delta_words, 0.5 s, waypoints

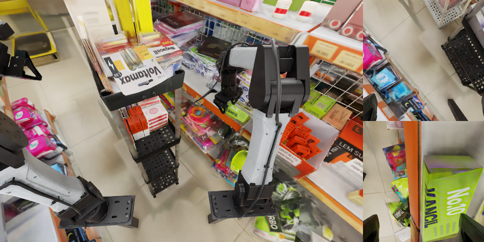R 231 487 479, 25 97 -3, 74 -18 65, 71. L -430 244 338, -4 88 47, 100 2 5, 98. Camera 546, 3 78 62, 100 -3 0

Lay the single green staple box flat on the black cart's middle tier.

R right 12 up 2 away 15 ccw 1 tipright 1 open 1
